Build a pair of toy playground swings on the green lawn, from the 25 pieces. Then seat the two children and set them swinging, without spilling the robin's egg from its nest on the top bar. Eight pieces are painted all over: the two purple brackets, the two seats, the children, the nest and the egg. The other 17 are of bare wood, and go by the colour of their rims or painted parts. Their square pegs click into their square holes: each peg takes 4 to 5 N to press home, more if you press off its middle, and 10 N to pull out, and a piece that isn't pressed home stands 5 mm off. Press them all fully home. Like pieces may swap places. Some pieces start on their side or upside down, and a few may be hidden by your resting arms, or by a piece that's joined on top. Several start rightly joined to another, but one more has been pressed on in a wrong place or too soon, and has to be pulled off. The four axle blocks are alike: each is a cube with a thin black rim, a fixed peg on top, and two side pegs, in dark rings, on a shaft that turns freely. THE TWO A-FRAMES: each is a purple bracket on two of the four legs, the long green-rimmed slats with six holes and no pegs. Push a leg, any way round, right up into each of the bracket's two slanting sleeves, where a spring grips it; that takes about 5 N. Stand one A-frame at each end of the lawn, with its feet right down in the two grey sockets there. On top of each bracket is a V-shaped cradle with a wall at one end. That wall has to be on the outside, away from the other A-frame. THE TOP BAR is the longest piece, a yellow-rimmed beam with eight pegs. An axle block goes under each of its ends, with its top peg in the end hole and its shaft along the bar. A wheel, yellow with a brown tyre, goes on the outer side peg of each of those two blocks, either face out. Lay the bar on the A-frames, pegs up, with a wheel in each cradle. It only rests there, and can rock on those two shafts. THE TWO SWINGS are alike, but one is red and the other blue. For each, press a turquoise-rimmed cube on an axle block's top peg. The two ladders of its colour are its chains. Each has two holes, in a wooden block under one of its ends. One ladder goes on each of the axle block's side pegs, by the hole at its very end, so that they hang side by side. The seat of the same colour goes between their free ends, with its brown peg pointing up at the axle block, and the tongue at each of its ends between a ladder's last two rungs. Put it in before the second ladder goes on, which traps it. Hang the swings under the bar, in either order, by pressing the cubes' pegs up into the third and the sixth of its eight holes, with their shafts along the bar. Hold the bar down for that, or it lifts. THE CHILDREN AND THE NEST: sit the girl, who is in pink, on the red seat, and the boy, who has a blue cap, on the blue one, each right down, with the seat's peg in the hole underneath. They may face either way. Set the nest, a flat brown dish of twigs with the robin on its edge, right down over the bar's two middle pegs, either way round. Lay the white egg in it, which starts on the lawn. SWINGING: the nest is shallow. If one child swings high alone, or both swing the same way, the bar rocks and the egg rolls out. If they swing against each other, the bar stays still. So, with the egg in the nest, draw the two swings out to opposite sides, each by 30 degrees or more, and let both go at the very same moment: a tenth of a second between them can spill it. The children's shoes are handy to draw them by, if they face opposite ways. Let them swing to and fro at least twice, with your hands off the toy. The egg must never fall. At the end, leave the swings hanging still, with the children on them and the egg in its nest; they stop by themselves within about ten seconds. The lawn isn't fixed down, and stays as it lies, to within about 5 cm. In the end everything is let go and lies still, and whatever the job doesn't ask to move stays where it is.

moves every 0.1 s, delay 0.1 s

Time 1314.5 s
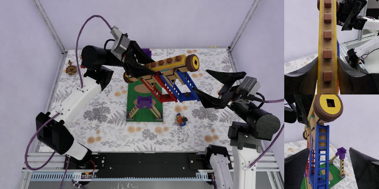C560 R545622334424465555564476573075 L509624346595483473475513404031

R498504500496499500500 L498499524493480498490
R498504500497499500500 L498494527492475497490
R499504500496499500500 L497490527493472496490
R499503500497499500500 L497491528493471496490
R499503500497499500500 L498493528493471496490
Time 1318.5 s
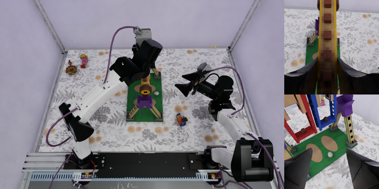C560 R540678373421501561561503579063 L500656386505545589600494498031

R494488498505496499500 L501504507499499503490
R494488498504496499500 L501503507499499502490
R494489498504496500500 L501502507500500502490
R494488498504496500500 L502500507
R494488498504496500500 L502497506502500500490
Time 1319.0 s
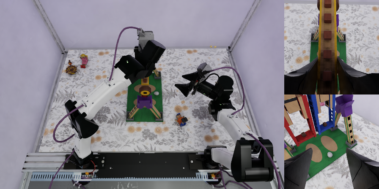C560 R540678373421501561561503579063 L500662387500549587600500499031

R494488498504496500500 L503497505
R494488498504496500500 L503500505501501500490
R494488498504496500500 L503502506
R495489498504496500500 L504504506
R496491498504497500500 L504507505
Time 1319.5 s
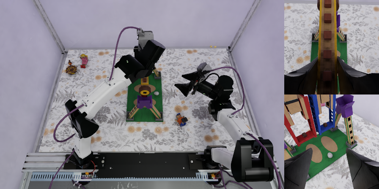C560 R540677373420500560560502580063 L499662388500549587600500500031

R497495498502497500500 L505506505
R497498498 L506502505
R498499498 L506494505503501498490
R498499498 L506493505503501498490
R498499498 L506493505503501498490
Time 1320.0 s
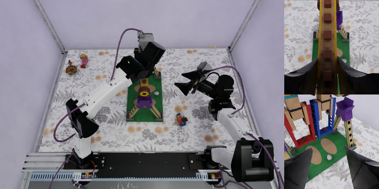C560 R539676373420499559559500580063 L498665388498551586600503500031

R498499499 L506493505503501498490
R498499499 L506493505503501498490
R498499499 L506493505503501498490
R498499499 L506492505503501497490
R498499498 L506491504503501497490
R498500499 L504490503503501497490
R499500499 L503491502503501498490
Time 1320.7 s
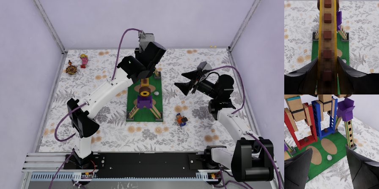C560 R539675373419499559559500581063 L499665388498551586600503500031

L503492502503501498490
L503493501502501498490
L502493501
L502494500
L502494500
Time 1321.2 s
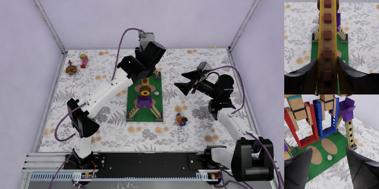C560 R539676373419499558558500581063 L500665389499550587600502500031

L502494500
L502494500
L502494500
L502494500
L501494500
L501494500
L501494500
L501494500
L501494500
L501494500
L501494500
L501494500
L501495500
L501495500
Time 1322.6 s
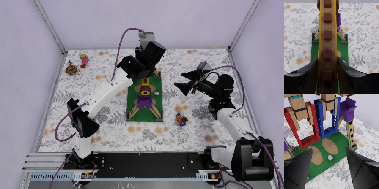C560 R539675373418499558558500582063 L500664389499550587600502500031

L501496500
L500496499
L500497499
L500498499
L500498499
L500498499
L500498499
L500498499
L500498499
L500498499
L500498499
L501501497501501499490
L502504495501502499490
L501508494
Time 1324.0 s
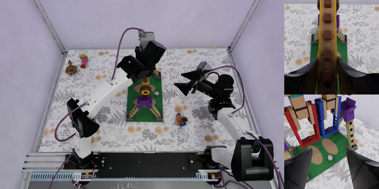C560 R539675373418499558558500582063 L500664389500548588600500500031

L499511493
L500512493
L501512494
L502514494
L501515494
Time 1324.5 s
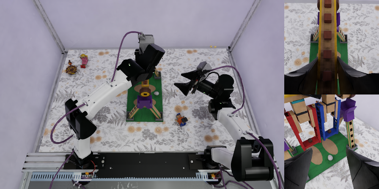C560 R539675373418499558558500582063 L500668389500548588600501499031

L501515495
L501515495
L502513495
L502513494
L501509494
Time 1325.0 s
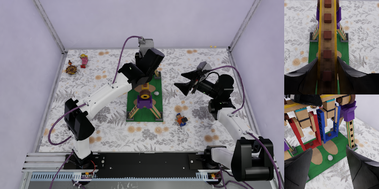C560 R539675373418499558558500582063 L500673389500548588600501499031

L501508494
L501508494
L501509494
L500510493
L500510493
